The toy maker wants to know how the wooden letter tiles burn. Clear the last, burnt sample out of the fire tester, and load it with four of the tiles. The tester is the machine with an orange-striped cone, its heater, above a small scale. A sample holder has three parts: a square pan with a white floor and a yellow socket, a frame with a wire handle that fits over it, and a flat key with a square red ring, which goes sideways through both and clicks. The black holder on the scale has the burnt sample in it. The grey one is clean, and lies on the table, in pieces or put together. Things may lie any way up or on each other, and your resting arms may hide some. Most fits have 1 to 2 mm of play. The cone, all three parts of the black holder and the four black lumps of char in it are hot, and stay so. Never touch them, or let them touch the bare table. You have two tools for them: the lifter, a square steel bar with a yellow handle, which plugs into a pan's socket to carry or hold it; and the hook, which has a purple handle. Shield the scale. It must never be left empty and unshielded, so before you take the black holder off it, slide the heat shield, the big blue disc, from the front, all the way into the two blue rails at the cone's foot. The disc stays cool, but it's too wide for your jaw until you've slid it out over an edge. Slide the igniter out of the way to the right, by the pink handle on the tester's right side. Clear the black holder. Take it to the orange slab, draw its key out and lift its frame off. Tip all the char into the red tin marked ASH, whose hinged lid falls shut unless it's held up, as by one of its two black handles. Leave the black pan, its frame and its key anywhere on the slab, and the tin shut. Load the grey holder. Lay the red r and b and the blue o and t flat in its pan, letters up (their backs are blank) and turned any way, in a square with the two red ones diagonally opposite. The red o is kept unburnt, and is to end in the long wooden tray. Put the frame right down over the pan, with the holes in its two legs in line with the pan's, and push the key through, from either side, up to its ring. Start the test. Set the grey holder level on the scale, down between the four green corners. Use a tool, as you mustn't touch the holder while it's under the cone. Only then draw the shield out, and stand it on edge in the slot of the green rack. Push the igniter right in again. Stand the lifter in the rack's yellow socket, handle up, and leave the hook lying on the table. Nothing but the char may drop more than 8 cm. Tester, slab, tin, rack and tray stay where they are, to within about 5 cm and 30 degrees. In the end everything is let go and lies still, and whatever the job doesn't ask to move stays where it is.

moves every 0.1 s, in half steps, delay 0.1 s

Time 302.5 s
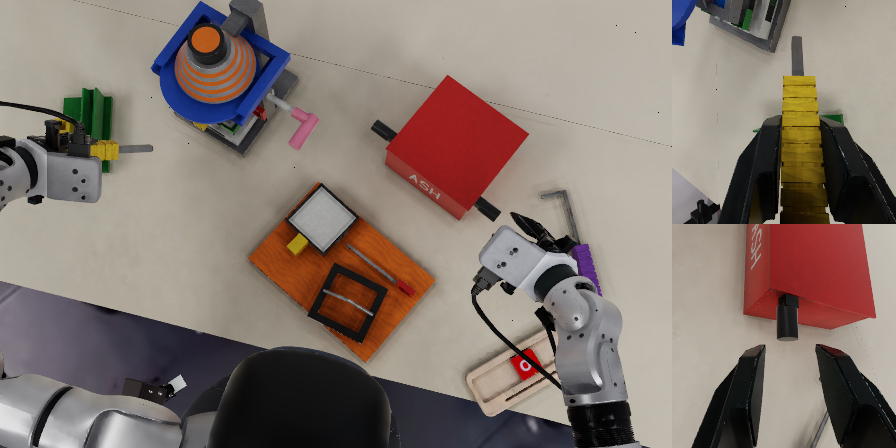C576 R548711302468562572556451567032e563677224 L424703323538579548483557420020e411661257

L468498511504528537490
L468498511504528537490
L466498510503528539490
L464500509503528539490
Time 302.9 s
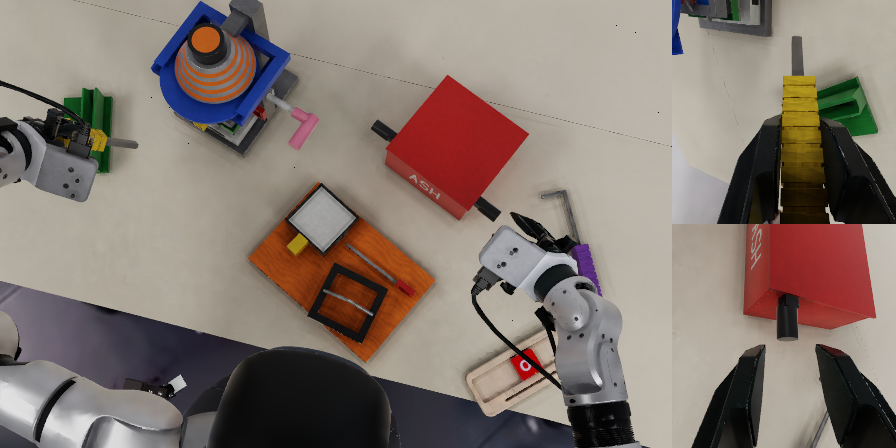C576 R548711302468562572556451567032e563677224 L421701326530584546456555429020e414661263

L466498510504528537490
L467500509501528538490
L465502507501528538490
L465504505501528538490
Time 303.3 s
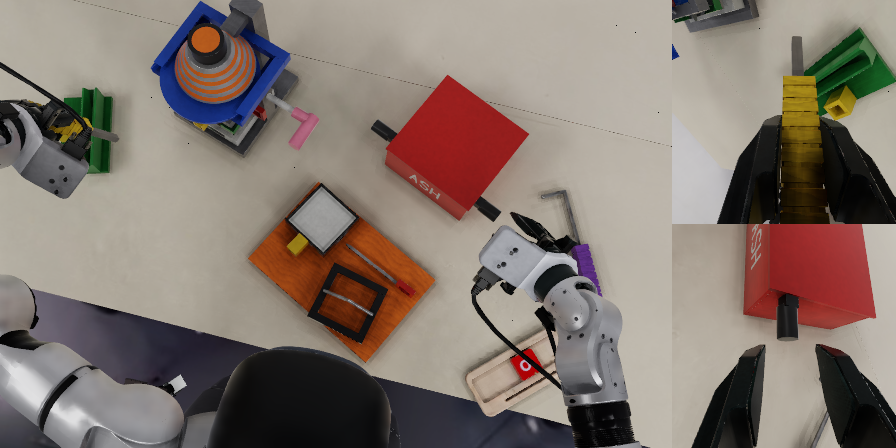C576 R548711302468562572556451567032e563677224 L417698330521586546433547443020e418658269

L462508501497526540490
L464506502497526540490
L464502506500528539490
L463500508502528540490
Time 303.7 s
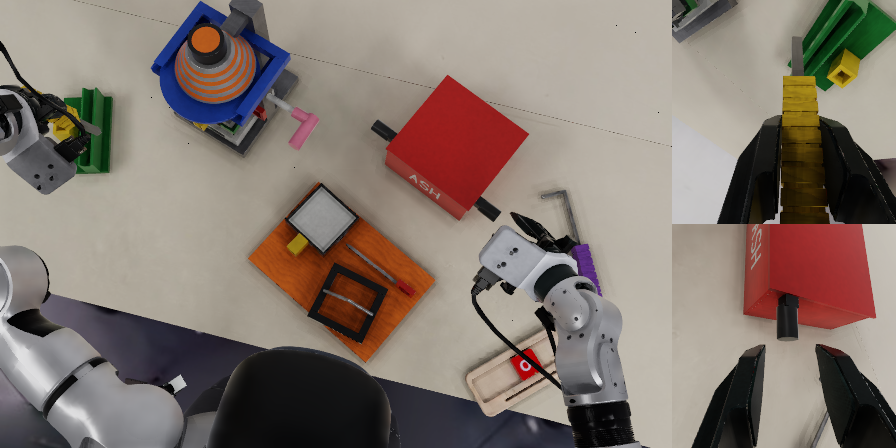C576 R548711302468562572556451567032e563677224 L414697332513588547416535459020e422653274

L462498510501528542490
L466492515503530541490
L468490516506532541490
L469492517506532541490
